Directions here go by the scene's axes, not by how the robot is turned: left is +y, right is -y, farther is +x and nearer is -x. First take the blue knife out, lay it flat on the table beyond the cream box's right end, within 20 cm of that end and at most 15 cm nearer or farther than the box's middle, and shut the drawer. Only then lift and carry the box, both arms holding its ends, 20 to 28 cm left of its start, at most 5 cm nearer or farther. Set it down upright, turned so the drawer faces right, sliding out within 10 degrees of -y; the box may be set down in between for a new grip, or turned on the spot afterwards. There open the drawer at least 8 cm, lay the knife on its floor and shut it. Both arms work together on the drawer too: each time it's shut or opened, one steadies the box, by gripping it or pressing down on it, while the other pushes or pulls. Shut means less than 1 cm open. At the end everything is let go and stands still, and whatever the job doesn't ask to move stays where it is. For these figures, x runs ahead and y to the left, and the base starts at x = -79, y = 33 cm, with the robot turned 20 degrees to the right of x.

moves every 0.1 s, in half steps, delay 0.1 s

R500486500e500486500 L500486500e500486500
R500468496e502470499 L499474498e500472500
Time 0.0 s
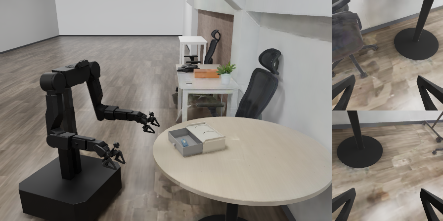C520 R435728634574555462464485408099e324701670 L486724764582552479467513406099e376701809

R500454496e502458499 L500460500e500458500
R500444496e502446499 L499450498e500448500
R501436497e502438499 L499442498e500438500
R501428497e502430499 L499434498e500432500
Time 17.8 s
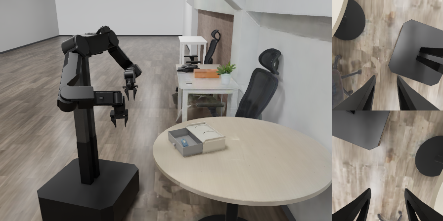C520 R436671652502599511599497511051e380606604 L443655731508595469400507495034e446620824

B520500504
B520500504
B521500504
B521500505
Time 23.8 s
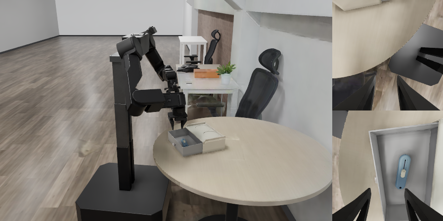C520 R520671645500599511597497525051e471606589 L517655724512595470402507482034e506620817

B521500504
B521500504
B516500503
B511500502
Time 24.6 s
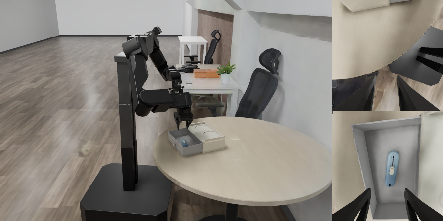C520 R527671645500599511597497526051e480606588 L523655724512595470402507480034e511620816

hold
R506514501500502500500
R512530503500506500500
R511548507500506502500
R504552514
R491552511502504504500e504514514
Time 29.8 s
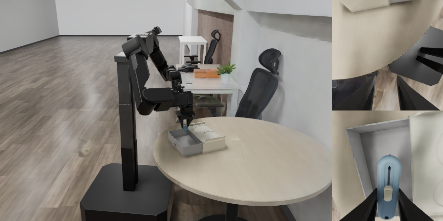C520 R530669646501599511598497522030e483604588 L523655724512595470402507480034e512620816

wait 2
R503498492498504500490 L502500498500504500500
R506498485498508500490 L505500493502506500500
R514498468500520500490 L510500487504514502500
R522500453502528502490 L513504476504520503500e562472476
R526504434500536502490 L524504465506526501500e582466462
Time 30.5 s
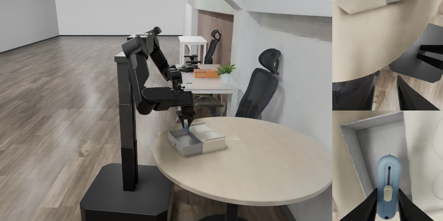C520 R533668642502599511599496514030e482602586 L524655722509595471401506488034e515619815

R528506428498542502490 L530506462510536499500
R524506429500542504490 L531508456510536501500
R521510427500542504490 L531510456510534501500
R521512425500542504490 L533508458510534499500e583448438
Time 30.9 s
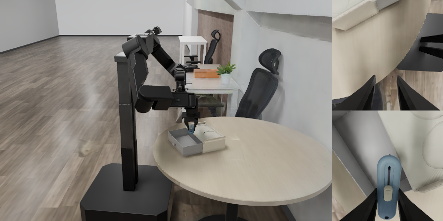C520 R540667630506599510599495488029e479598584 L529656715502597474401506513034e530612806

R517514427501542506490 L531508458510534501500e585438433
R516514428501542506490 L538506461512536497500
R517514427498542504490 L533510458510534499500
R519512423498542504490 L527512458512534499500e557448423
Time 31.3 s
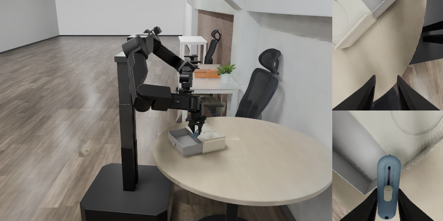C520 R546667617509599508592495461029e478596582 L534656707497598480408505540034e544603794

R519512427500542504490 L535508458512534497500e559438418
R521518427500542504490 L540506461511536493500
R522524429502540504490 L533510460510532497500
R520548449502530502490 L531510460509532495500
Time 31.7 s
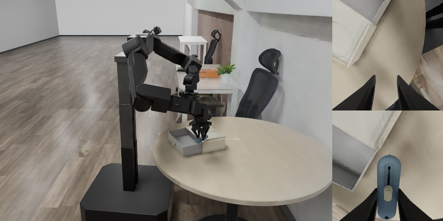C520 R551670603509600505578496437029e477596582 L539657699494599487423504563034e554594779

R519566472502520500490 L537506457509532493500e526456414
R510556499504510503490 L527504473507518493500e517466442
R503558508504506503490 L529504474509518491500
R502568504 L525508471507530495500
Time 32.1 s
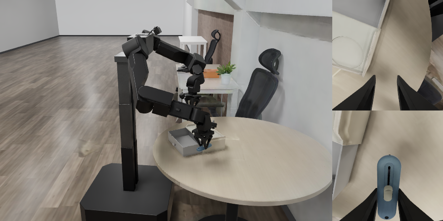C520 R554678597510599504569496428029e480600585 L544658692495600493437502578034e558587766

R497558508 L523504471505520495500
R496562515 L528500466505520493500
R499568508 L528506468505530493500
R495556511 L522502469503516494500
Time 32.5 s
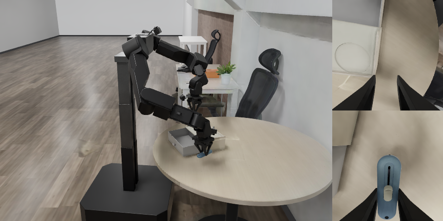C520 R554688596511599504569495428029e482603587 L548660687497600497454501589034e558585757

R496538515 L512516478502508496500
R501524508 L511532489502508498500
R499524508 L502538486502504502500
R500522514 L494534485500504502500
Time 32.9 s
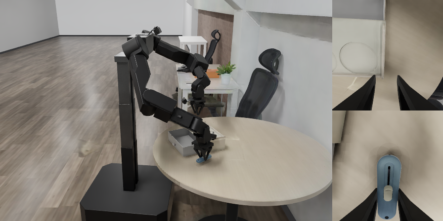C520 R553694595510599504568496427029e484605589 L551664684500600499462501593034e557586750

R502520516 L499524488500504500500
R502516514 L499518492e498496484
R502512514 L495516493e498494484
R500510514 L498516500
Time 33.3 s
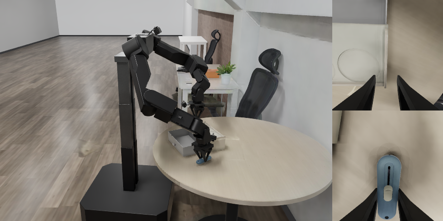C520 R553695596510599504568496427029e485606590 L550669682499600499464501593034e556588748

R502510514 L506514499
R499508510 L502516498
R498504504 L498516498
L494514497
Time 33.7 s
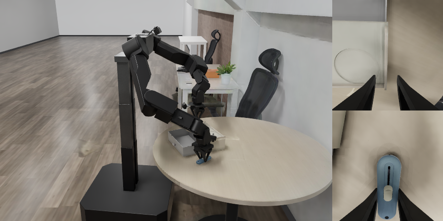C520 R554697597509599505569497427029e486607591 L552671682500600499464501593034e556588747

L492510499
L494506499
L492506497
L492506497
L492506497
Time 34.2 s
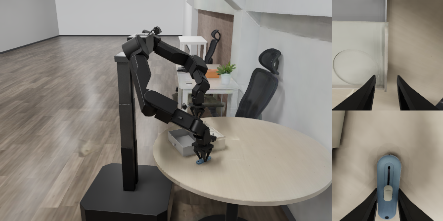C520 R553697597509599505569497427029e486607591 L552671682500600499464501593034e556589746

L496504498
hold
hold
hold
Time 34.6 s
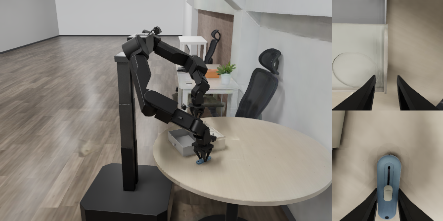C520 R553697597509599505569497427029e486607591 L551672682500600500465500593034e555589746

hold
R500500502500500500529 L494510497
R500500500500500500529 L489522495
R500500502500500500525 L488528497
R500498500500500500507 L494526501
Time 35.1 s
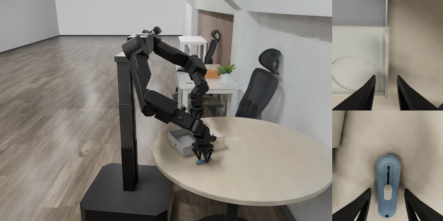C520 R553697597509599505569497427054e486607591 L550675681500600499465501594034e555591745

R500476502 L502520502
R500456502 L500516500
R505430505 L498510500
R497416488 L498506500
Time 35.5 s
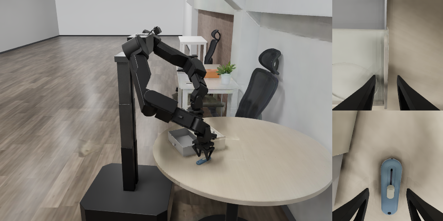C520 R554692599508600505569498428057e485606590 L550679682500600500465500594034e554593744

R490416485 L502506500
R468432504507504491500 L500502500500498500466
R450444522514508486500 L500500500500498500466
R438460518511506491500 L496500502500498504481
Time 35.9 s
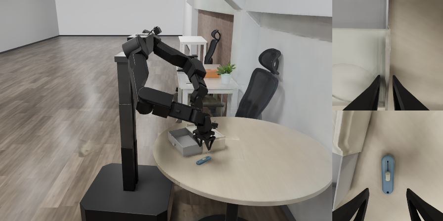C520 R553678600514599508566497425057e477601585 L550680681501600500464501593011e553593743

R440472523512508484500 L496502502
R439478533518510478500
R433492528513504488500
R433492528511506489500
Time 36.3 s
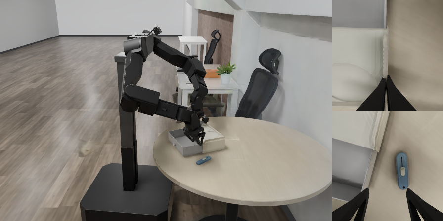C520 R543675605526595517559498419057e462596580 L550680681501600500464501593002e553593743

R441482533516512480500
R433488528513506488500 L496500502
R433492530511506489460
R442484535514510480460
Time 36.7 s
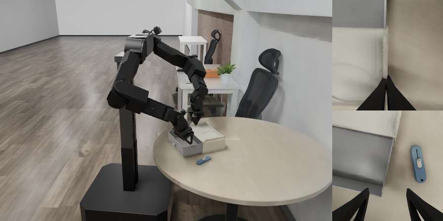C520 R533674610540589523551499414050e450591579 L550680681501600500464500593002e553593743

R433492532511504489460
R438510536507502493477e455494507
R452516536505504489500e455512513
R443530549509506491500
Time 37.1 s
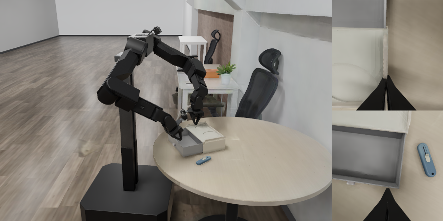C520 R524674615552582525546498411000e441588579 L550680681500600500464500593002e553593743

R453526546510502497500
R462532539
R468540536
R457554547
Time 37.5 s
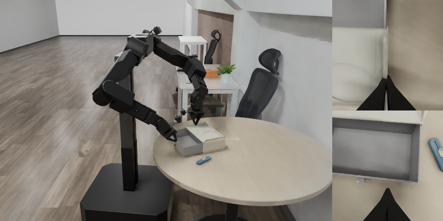C520 R517680621556578526545498410000e436594583 L550680681500600500464500593002e553593743

R475554543503500506500
R498544536
R532520528
R557498521
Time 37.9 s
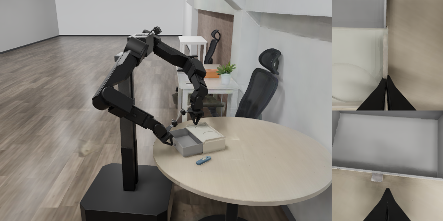C520 R513690630553580528545501411000e435603588 L550680681500600500464500593002e553593743

R567494518
R569496522
R576496527
R576496527
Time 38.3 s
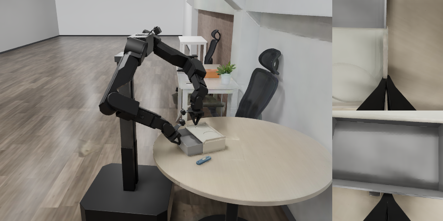C520 R525690634554580527544501410000e440610591 L550680681500600500464500593002e553593743

R557496519
R552496518
R557498519
R563494523
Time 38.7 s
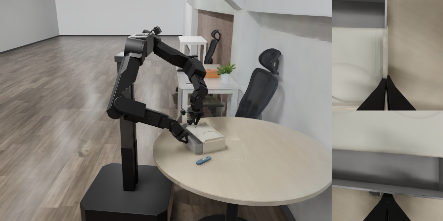C520 R536690639554580527544501410000e448617594 L550680681500600500464500593002e553593743

R555494520
R540496511
R533496510
R527496507
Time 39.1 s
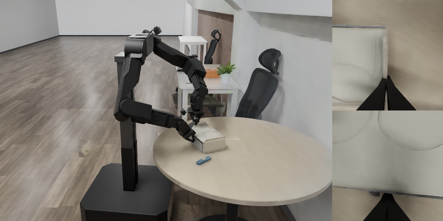C520 R545690642554580527545501410000e454621597 L550680681500600500463500593002e553593743

R527494511
R523492511e510512513
R520492512e505510511
R504478502
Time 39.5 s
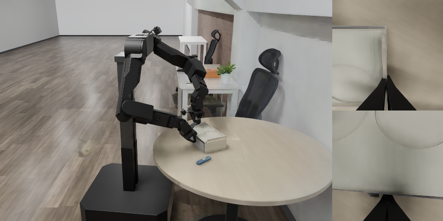C520 R546691642553581526545500411000e456622598 L551680681500600500463500593002e553593743

R489464491
R481444472502502498500
R475430457498500502500
R474440451495500505500
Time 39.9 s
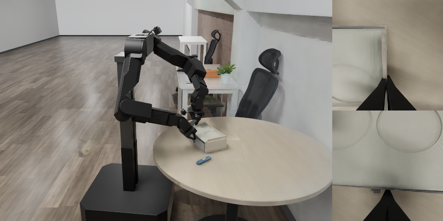C520 R546684640554580527544501410000e454620596 L551680681500600500463500593002e553593743

R497442460493502511534
R514442468492502517534
R538428467491502511525
R558416461491504509506
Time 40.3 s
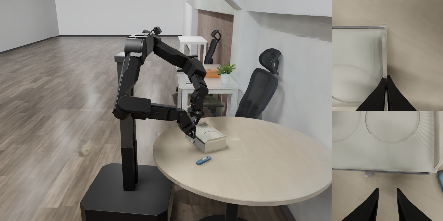C520 R544677633543587522542502409030e454614591 L550680681500600499463500593002e553593743

R556424461491504511500
R554430465491504511500
R563454472493504509500
R573478485495504507500
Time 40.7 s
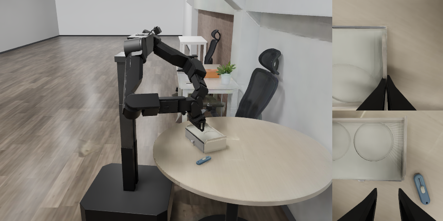C520 R554664627535592515540500408033e465612590 L550680681500600499463500593002e553593743

R572492497499506506500
R543498509
R527518503
R520534498498500504500
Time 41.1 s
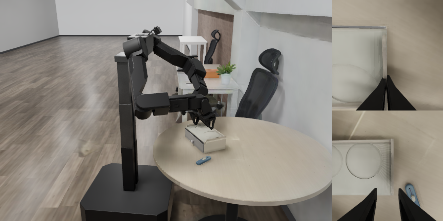C520 R566662626533593513537500407033e476613592 L550680681500600499463500593002e553593743

R525534505
R525522505
R518516500498502500500
R512510497
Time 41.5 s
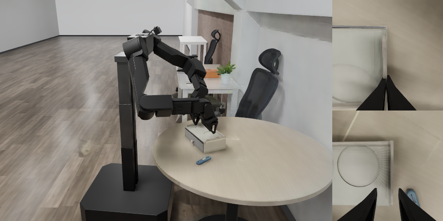C520 R569668627531594513537500407033e480615595 L550680681500600499463500593002e553593743

R508508501
R508508499
R508510501
R508510501
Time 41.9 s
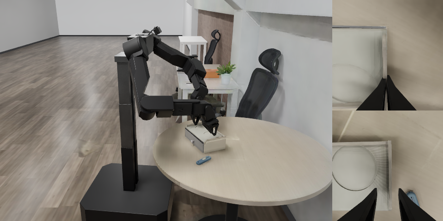C520 R570671626531594512536500407033e481616596 L550680681500600499463500593002e553593743

R506510501
R506508499
R504502502
R504498502
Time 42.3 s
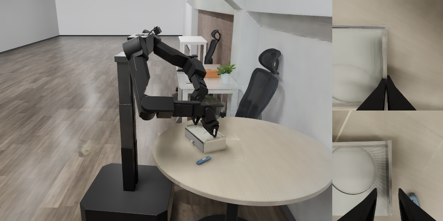C520 R570674627531594512536500407033e481616596 L550680681500600499463500593002e553593743

R504496500
R504496500
R504494500
R504496500
R504496500
hold
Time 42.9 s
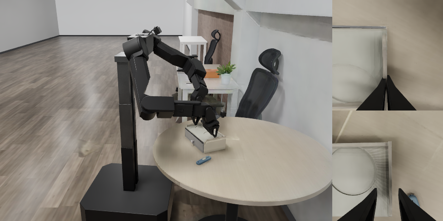C520 R571673627532594512537500407033e482616597 L550680681500600499463500593002e553593743

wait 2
R510510499500498502500
R520520498500494502500 L500500502
R520524498
R510526497
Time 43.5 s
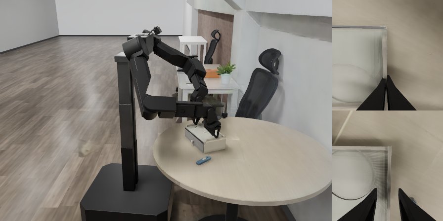C520 R574675627531594513539500408033e484616597 L550680681500600499463500593002e553593743

R500524498
R500518502
R500508502500500500467
R500502502500500500467
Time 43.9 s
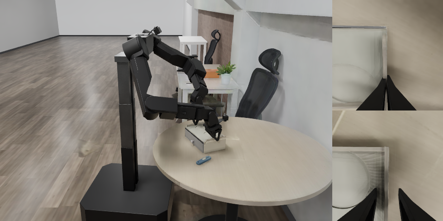C520 R574679627531594513539500408025e486617599 L550680681500600499463500593002e553593743

R500502500500502500482
hold
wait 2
R498492500 L500490500
R498480500 L500478500
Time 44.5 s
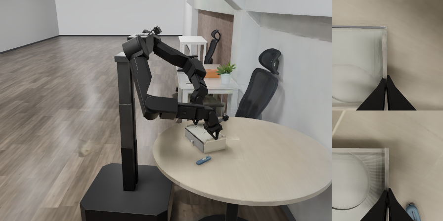C520 R575679627531594513539500408002e486617599 L550680681500600500463500593002e553593744

R498464500 L502462498
R502450498 L508450497
R508440497501500494498 L515442494
R509434491501500492498 L517440490494502497498
